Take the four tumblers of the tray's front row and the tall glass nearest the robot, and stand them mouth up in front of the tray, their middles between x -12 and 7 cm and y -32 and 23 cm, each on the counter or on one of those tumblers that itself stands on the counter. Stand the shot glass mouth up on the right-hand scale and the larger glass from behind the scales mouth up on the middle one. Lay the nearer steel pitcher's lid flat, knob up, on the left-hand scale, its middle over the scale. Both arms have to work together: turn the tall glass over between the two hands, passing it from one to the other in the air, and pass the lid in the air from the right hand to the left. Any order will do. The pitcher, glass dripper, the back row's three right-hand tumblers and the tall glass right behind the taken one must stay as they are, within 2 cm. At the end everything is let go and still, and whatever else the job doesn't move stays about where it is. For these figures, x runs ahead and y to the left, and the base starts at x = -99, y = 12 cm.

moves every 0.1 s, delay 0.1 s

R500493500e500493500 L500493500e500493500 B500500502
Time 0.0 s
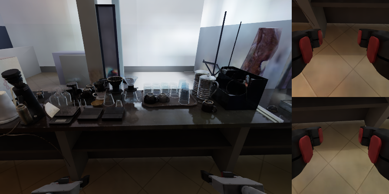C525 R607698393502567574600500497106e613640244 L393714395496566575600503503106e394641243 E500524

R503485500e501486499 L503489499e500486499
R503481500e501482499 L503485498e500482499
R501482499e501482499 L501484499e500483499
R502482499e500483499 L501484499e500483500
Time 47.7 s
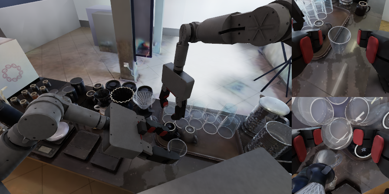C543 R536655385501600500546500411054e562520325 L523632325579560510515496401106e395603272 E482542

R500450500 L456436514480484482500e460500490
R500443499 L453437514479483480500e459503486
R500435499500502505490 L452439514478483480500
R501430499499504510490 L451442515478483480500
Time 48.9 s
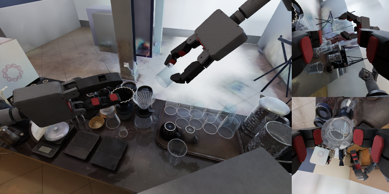C543 R526588386431573505511517402055e610500313 L470588358588504548518404477106e376620249 E482542

R451498508497512530490 L479504552484488487500
R451499507496512530490 L489503543490492492500e518497512
R452500508496513530490e539549526 L495503525496496496500e512498508
R452503506496512530490e524560536 L499503509
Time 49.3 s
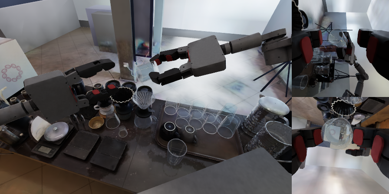C543 R504587389408535516488513402054e627510318 L463588379580500561501400499106e382620252 E482542

R462503507496510525490 L499503502
R469502507496509521490 L499504500
R481503503497505512490 L499504500
R493501502498502505490 L498504500
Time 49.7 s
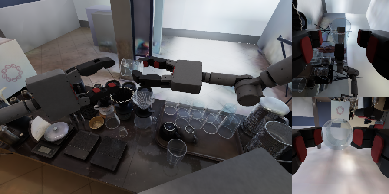C543 R488587391404503528472502404054e630531331 L462588381579500561500400499106e382620253 E482542

L498504499
L498504499
L499503500
L499502500
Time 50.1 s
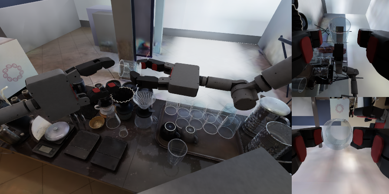C543 R487588391404501528472500404054e628534333 L462588381579500561501400499106e383620253 E482542

hold
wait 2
L504500504
L507500508
L516500516
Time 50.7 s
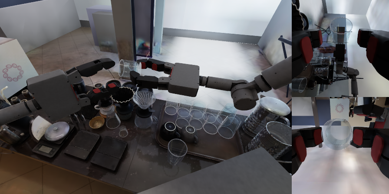C543 R487588391404501528472500404054e628534333 L463589382579500561501400499106e384620254 E482542

L525498523
L528499525
L529498524e506487516
L522498517e499489511
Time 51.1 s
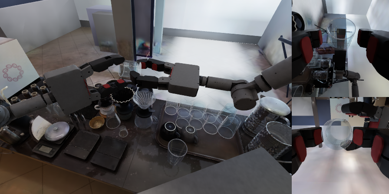C543 R487588391404501529471500404054e628534333 L473589391579500561501400499106e389616259 E482542

L514499511
L507500505500500500460
L502500502500500500460
L500499501500500500460e488497500
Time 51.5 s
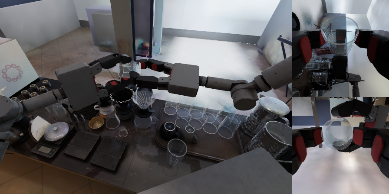C543 R486588390404501528472500404054e628534333 L479589395579500561501400499067e389613263 E482542

L500500500500500500460e485497499
L499499500499499500460
L499500500499499500460
R501500501501500500540 L500500500500500500460
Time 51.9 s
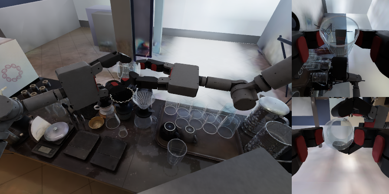C543 R486587389404500528472500404054e628534333 L479588395579500561502400499062e386612263 E482542

R501500500501500500540 L500500500
R500499500500500500540
R499500500500500500520 L500500500500500500460
R501500500500500500530 L500499500500500500460e491497500
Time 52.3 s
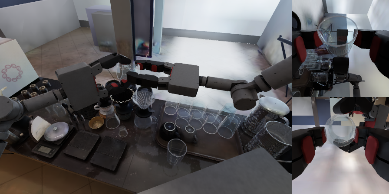C543 R486587390404500528472501404095e628534333 L479589395579501561502400499058e385612263 E482542

R501500500500500500506 L500499500500500500460e490497500
R514500496 L500499500500500500460
R527500492
R536500489 L500500498
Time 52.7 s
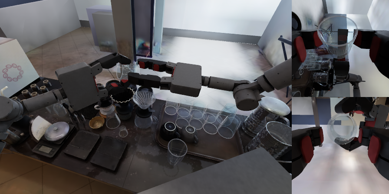C543 R490587390404500529471501404106e631533331 L479589395579501562502400499057e383612262 E482542

R540499488 L499500497
R532499493500499495500 L495500483
R521499496501497490500 L492500469501501501490
R524498497503493481500 L497502452507506506490e475512476
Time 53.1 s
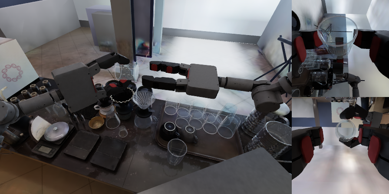C543 R505587386404505527473501404106e641529322 L478587390579500561501400498057e381614259 E482542

R530499496504489474500 L501503440512509511490
R533499496505488471500 L508502435517513515490
R534499495505488470500 L513502433520517518490
R534500494505488469500 L516506435521518520490
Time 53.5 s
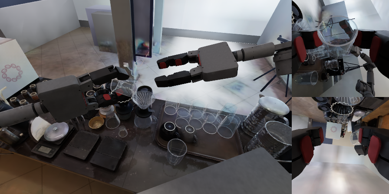C543 R517587384409539514490512401106e638512311 L479590365587505548518405476057e371616252 E482542

R534501494504488469500e443463497 L517509439521518520490
R533515493503488469500 L522527456522518520490
R533527492503488470500 L526542471522518519490e510489519
R533542494503488470500 L529551482521518519490e518488523
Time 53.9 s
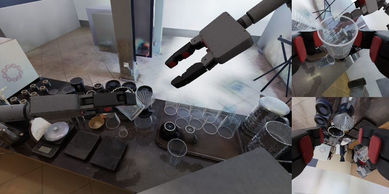C543 R532589383434575504514518403106e615499310 L486597343594519528532427440057e367610256 E482542

R534554495503488470500 L532555488522517520490
R534557494503488470500 L533557490522517520490
R534557495504488470500 L532557490522518520490
R529557496503490474500 L531557490522518520490
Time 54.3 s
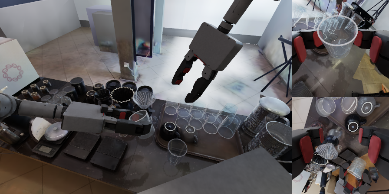C543 R546612380473596499537510408106e594498314 L500621338591540513530461413057e376605265 E482542

R524556498503492478500 L531557491522517520490
R514553498502495487500 L527555492519514517490
R505547500501498495500 L521553494515512514490
R502531501 L512538496508507508490
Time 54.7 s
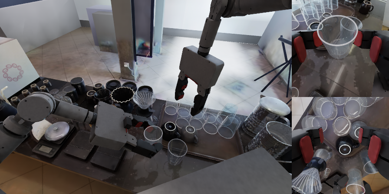C543 R554635379499600501548502412106e577502315 L512645334579561507513495401057e387601272 E482542

R501515500 L504523499503502503490
R501506500 L501511500
L499504500
hold
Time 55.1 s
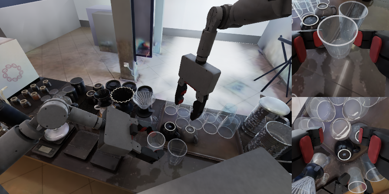C543 R555642379500600501548501412106e576504317 L514653333576564507509500400057e390602272 E482542

L500502499
L500502499
hold
hold
hold
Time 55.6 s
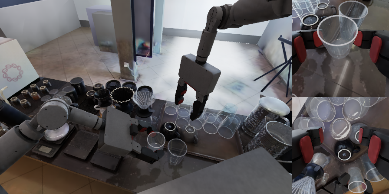C543 R555642379500600501548501412106e576504317 L514654333576564507509501400057e390602272 E482542

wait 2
R500501500 L500505500
R500503501 L500510500
R500513502 L501518499
R501523502 L501525499500500501490
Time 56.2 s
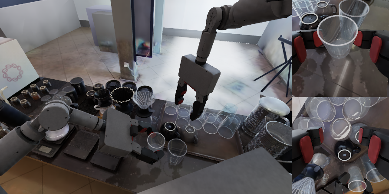C543 R555643380500600502548501412106e576504318 L515656333576564508509501400057e390603272 E482542

R501527501 L501522500
R500528500 L501516500
R501521501500500500479 L500509500
R503514501500500500479 L500505500
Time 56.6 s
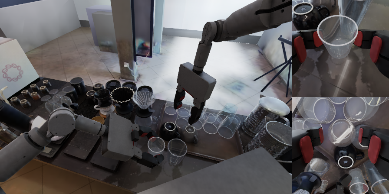C543 R555654380501600502549501413098e575508322 L515664333576565507508501400057e391606270 E482542

R502508502 L500503500500500500540
R501504501 L499501500500500500540e505503498
R500504500 L499501500500500501540e505503499
R500506500 L499502499500500501519
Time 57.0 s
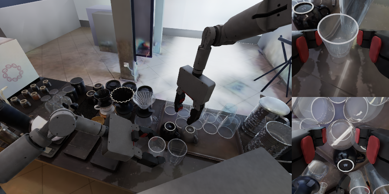C543 R556657381501600502549501413085e575510323 L515665333576564508509501400087e392607269 E482542

R500504501500500500460 L499500499500500500535
R498503499499500501460 L499499500
R499501499499500501460 L489488499
R500500499500500500460 L479477498
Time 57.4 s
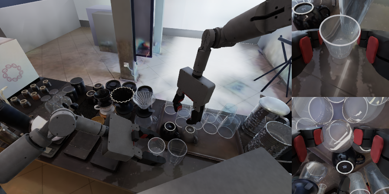C543 R557659380501600501549500413055e575511324 L515664333576564507508501400106e391607269 E482542

R500500500500500500460 L473467498
R500500500500500500460 L469462498
R500496500500500500460 L474453498498499499500
R500493500 L480446500496497497500
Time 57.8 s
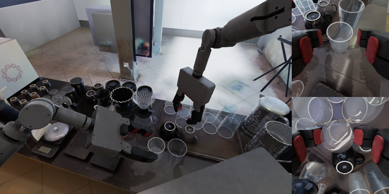C543 R556659380501600500549500413054e576510324 L504650332576564507509501400106e383603270 E482542

R500480500 L478440504490492490500
R500467500 L474437506484487485500
R500455500 L470436508480484482500
R500448500 L469436508478483481500
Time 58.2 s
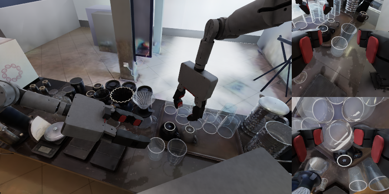C543 R556649379500600500548500412054e577507321 L494623334585552509522480404106e374598269 E482542

R501438500500501503490 L468436508478483480500
R500431499500502506490 L467436509478483480500e486513481
R497430500498506515490 L467449509478482480500e490521477
R494432501497509523490 L468462509478482481500
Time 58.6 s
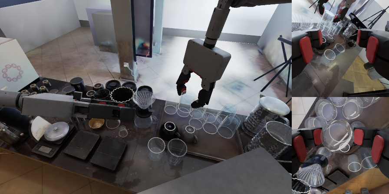C543 R555622379492600500546503411054e584500314 L480596339594529519533443425106e366602262 E482542

R477434503497511527490 L471482518478483481500
R461435506497512529490 L473497528478483480500
R446449509496512531490 L477501542478482480500
R438464510496511531490 L481501552478482481500
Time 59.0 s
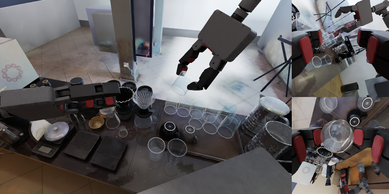C543 R543595382454589501527515405054e604498313 L468588348592511537527413458106e365613251 E482542

R436481512497512530490 L482501558479482481500
R437494511497512530490 L484501557479483481500
R437498512496512530490 L490501550484487486500
R437497513496513530490 L496500542490492491500
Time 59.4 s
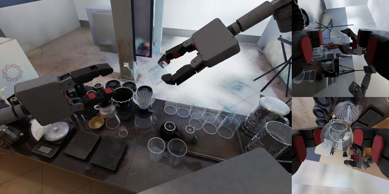C543 R516588386420560508504517402054e620503314 L461588372582501557506401492106e372619248 E482542

R440500513496513530490 L499501525495496496500e514498511
R443504511495513530490 L501499510e509499506
R460502510495512528490 L501500503
R477503506495511525490e493554533
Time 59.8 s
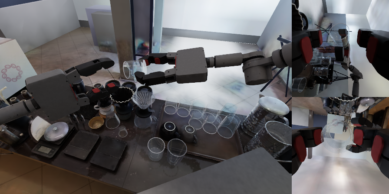C543 R489588389404520520481510402054e630521325 L462588381579500561500400500106e377619252 E482542

R490503504497507516490
R499503503498504508490
R499499500499501503490
hold
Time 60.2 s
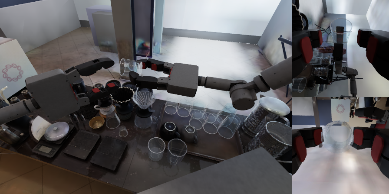C543 R486589392404501529471501404054e629536333 L462588381579500562500400500106e377619252 E482542

hold
hold
hold
L504499503
L507498507
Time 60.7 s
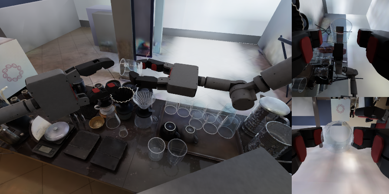C543 R486589392404501529471500404054e629536333 L462589381579500562501400500106e377618252 E482542

L517497515
L527497522
L530497523
L529498523
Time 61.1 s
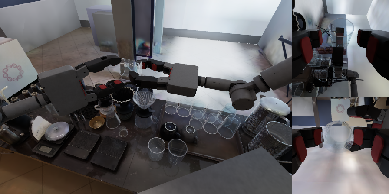C543 R486589392404501529471500404054e629536333 L470588388579501562501400500106e382616257 E482542

L522499518
L515498512
L508498506501500500460
L503499502501500500460e491497501
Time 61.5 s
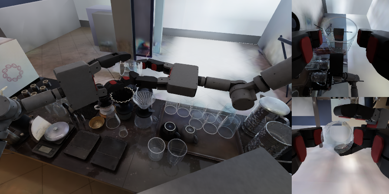C543 R486589392404501529471501404054e629536333 L478588395579500561501400500093e387612263 E482542

L500500500500500500460e487497499
L499499500500500500460
L500499500500500499460
L500500500500500499460
